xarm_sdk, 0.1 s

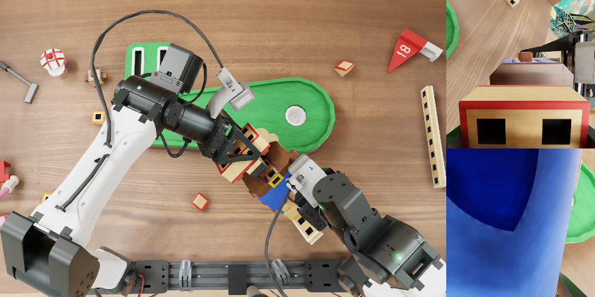R 182 -142 172, 62 23 -75, 63 -71 31, 43. L 231 -19 247, -23 -83 -51, -65 -25 71, 64. Camera 32 22 907, 28 1 -96, -1 -100 -1
right.set_servo_cartesian([182.1, -141.6, 171.6, 157.4, -35.8, 55.4])
right.set_gripper_position(368)
left.set_servo_cartesian([231.0, -18.6, 247.3, 125.4, -28.9, -34.5])
left.set_gripper_position(548)

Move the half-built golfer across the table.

right.set_servo_cartesian([183.8, -140.0, 162.5, 157.2, -32.6, 55.6])
right.set_gripper_position(261)
left.set_servo_cartesian([235.9, -16.3, 245.1, 126.6, -28.6, -34.2])
left.set_gripper_position(432)
